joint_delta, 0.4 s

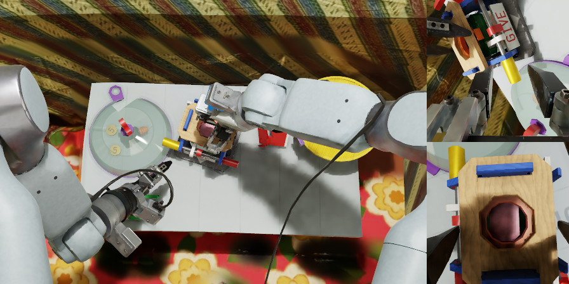R joints 32 74 -106 83 87 -21 -12, 490 30 98, 10 37 -92, 97 -24 1, 98. L joints -37 -73 149 -122 -37 29 -58, 378 125 121, 61 -43 -67, -44 52 -73, 36. Camera 117 -5 1316, 27 2 -96, 7 -100 0

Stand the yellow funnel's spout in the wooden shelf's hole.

R516494502515505492497503 L441460516508529409593501
